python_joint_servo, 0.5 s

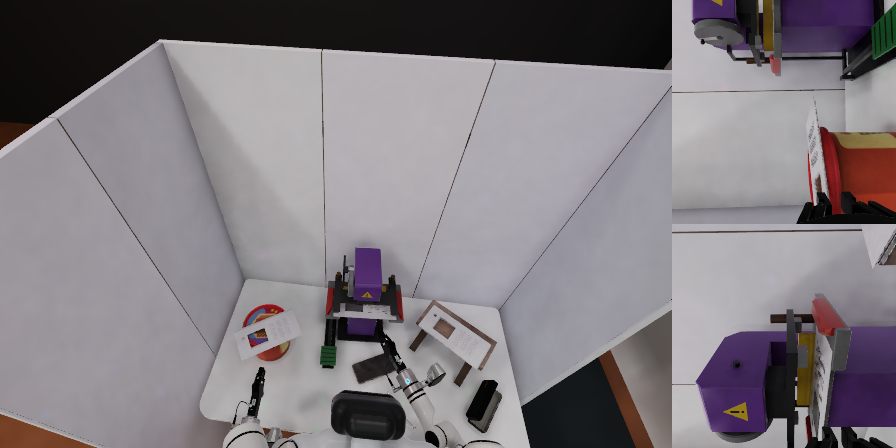R joints -4 104 -140 -89 50 -31 61, 403 -77 237, 88 48 0, 0 0 -100, 12. L joints 39 -110 119 68 -11 59 83, 276 319 177, 100 -1 -2, -2 1 -100, 18. Camera -96 63 1319, 68 3 -73, 6 -100 1
right.servo_j([-0.066, 1.817, -2.452, -1.548, 0.870, -0.547, 1.068])
right.gripper.move(0.012)
left.servo_j([0.681, -1.912, 2.085, 1.194, -0.199, 1.031, 1.445])
left.gripper.move(0.018)

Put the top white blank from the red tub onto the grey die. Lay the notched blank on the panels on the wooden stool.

left.servo_j([0.640, -1.941, 2.016, 1.187, -0.180, 0.996, 1.407])
